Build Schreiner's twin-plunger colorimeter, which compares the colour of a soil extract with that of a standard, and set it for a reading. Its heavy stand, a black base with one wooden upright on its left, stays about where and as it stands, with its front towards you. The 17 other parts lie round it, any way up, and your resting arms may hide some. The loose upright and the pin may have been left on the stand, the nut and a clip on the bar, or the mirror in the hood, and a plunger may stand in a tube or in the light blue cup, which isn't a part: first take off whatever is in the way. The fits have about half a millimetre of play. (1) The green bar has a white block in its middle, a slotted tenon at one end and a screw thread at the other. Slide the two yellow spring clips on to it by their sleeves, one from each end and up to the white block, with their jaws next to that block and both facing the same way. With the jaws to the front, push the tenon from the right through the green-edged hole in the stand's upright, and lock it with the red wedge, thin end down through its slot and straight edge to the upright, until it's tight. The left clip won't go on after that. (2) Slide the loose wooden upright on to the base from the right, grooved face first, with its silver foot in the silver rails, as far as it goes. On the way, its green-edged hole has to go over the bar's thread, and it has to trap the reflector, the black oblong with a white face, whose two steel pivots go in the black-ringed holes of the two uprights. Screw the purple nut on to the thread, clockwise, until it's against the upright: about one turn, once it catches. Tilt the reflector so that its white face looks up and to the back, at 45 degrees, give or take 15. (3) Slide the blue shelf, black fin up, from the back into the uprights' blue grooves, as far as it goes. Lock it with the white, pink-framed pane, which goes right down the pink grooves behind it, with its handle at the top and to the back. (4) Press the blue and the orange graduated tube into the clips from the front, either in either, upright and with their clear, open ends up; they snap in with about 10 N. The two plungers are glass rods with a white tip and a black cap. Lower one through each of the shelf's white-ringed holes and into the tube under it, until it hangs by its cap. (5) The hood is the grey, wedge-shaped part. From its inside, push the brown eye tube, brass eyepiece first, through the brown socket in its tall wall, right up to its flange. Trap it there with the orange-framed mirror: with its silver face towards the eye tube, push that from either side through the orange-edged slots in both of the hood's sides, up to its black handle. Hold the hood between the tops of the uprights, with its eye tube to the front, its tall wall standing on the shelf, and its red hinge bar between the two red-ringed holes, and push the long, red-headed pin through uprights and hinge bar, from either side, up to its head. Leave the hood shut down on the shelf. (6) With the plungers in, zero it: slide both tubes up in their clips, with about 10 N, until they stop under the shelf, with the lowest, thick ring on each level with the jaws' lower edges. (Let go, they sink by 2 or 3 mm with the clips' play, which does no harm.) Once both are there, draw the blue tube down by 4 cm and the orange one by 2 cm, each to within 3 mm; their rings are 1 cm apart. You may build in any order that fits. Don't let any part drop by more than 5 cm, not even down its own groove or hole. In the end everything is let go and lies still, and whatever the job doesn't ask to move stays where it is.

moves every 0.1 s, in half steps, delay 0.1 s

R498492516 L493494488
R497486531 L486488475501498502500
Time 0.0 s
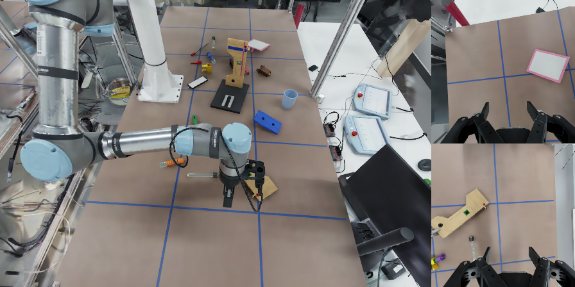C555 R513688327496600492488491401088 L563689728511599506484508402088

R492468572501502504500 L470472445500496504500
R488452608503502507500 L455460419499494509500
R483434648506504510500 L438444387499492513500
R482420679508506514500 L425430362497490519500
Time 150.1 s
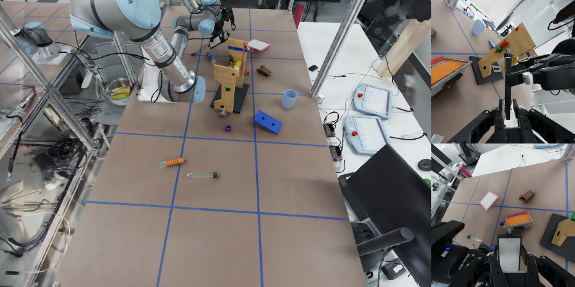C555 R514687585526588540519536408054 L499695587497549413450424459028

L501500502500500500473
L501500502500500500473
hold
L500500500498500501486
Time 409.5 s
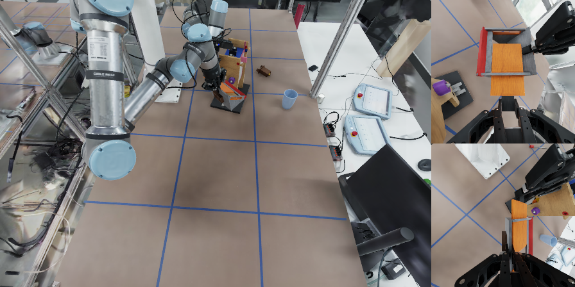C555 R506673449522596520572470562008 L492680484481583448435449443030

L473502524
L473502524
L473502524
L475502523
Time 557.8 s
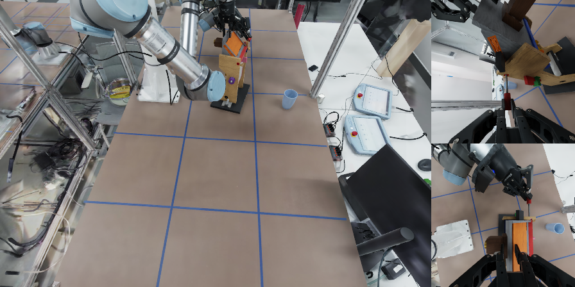C555 R517652528506600507595497470029 L552672559556544429453587516017

L487500466
L488500468
L488500468
L491500476
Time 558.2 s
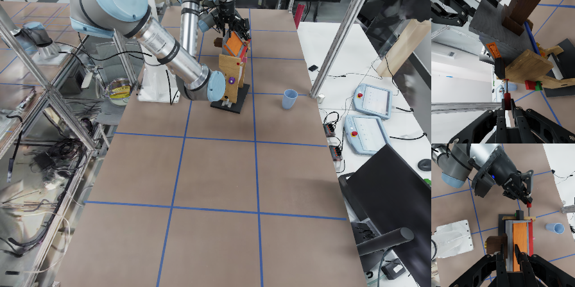C555 R517652528506600507595497470029 L551672555556544429453587516017

L493500481
L496500489
L497500493
L498500494
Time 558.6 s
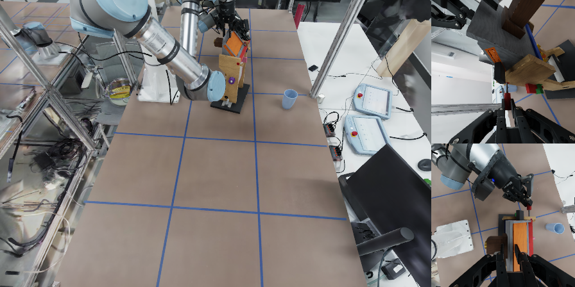C555 R517652528506600507595497470029 L550672553556544429453587516017

hold
hold
hold
hold
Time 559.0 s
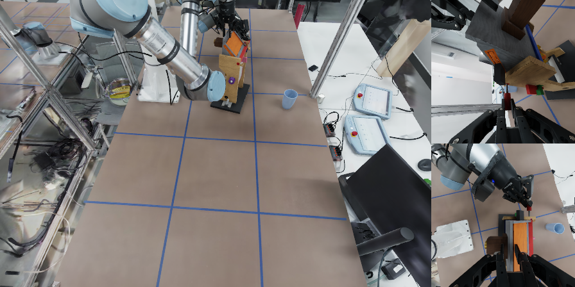C555 R517652528506600507595497470029 L550672552555544429453587516017

hold
L499502498
L499502496
L499500496
L498500494
L498500494
L498500494
L498500494
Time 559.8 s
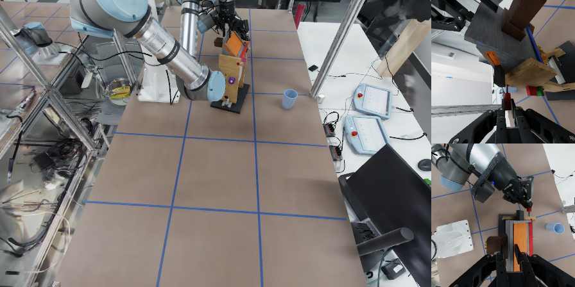C555 R517652528506600507595497470029 L549672552555544429453587516017

L498500494
L498500494
L497500493
L497500493
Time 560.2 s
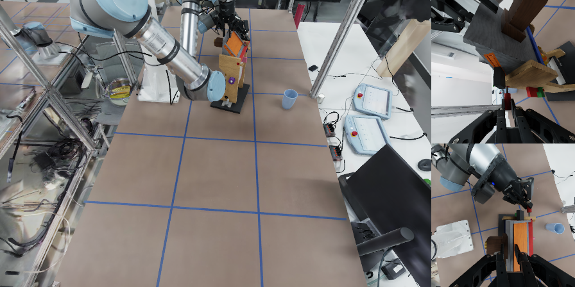C555 R517652528506600507595497470029 L549672551555544429453587516017

L497500493
L497500493
L497500493
L498500494
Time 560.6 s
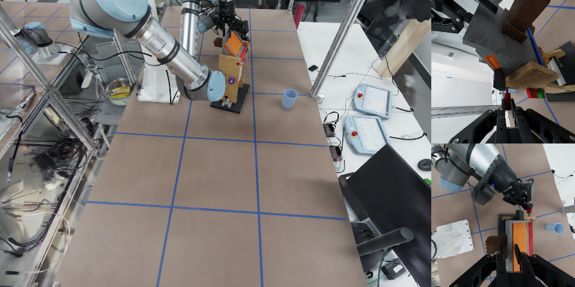C555 R517652528506600507595497470029 L549672550556544429453587517017

L498500494
hold
hold
hold
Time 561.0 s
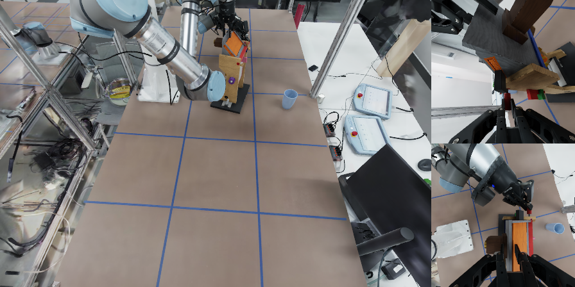C555 R517652528506600507595497470029 L549672549556544429453587517017

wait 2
L498500494
L496500489
L495500487
L496500484
L497500486
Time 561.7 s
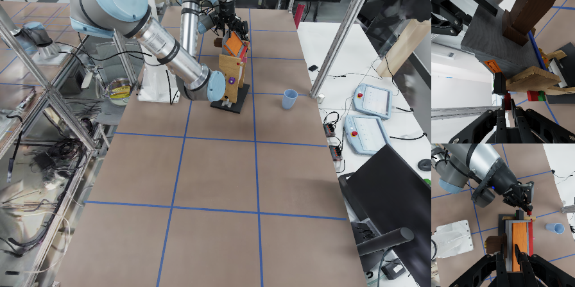C555 R517652528506600507595497470029 L548672548556544429453587517017

L496500489
L496500491
L496500491
L497500493
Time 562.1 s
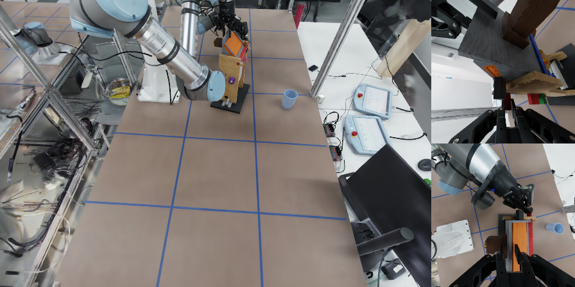C555 R517652528506600507595497470029 L548672547556544429453587517017

L498500494
L500500500
hold
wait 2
L500500500500500500522
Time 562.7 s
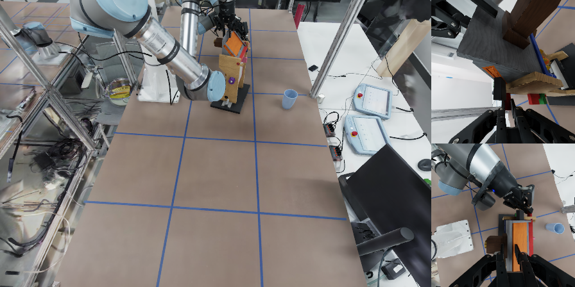C555 R517652528506600507595497470029 L548672546556544429453587516017

L500500500500500500522
L500500500500500500522
L500500500500500500522
L501502502500500500514
